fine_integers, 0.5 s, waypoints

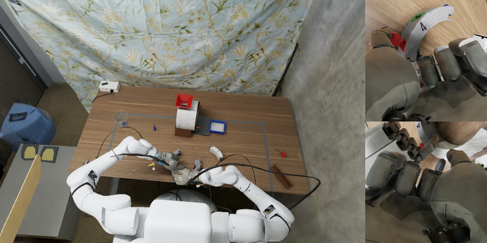R 320 29 84, 58 8 -81, 8 -100 -4, 10, tips -31 -162 230, -29 -178 229, -9 -152 134, 12 -153 130, 32 -157 124. L 402 106 43, 51 8 -86, -9 -99 -14, 51, tips -58 139 229, -59 205 230, -23 155 128, -2 156 126, 18 164 119. Camera -106 5 1329, 54 2 -84, 6 -100 1
31952,2852,8365,-29265,-899,-9427,1007,-3089,-16168,23025,-2926,-17817,22932,-941,-15170,13389,1195,-15325,12962,3188,-15662,12366,40215,10578,4308,-29157,1885,-7939,5140,-5828,13940,22872,-5934,20504,23018,-2303,15534,12750,-200,15624,12591,1843,16417,11945

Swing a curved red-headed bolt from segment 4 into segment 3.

34553,-1684,8447,-30381,2529,-5243,3370,-3661,-15253,23377,-3328,-19108,23399,-939,-15167,13393,1195,-15325,12962,3188,-15662,12366,40352,10597,4421,-29157,1885,-7939,6222,-5948,13673,22883,-5943,20525,23018,-2301,15529,12757,-200,15624,12592,1843,16417,11945
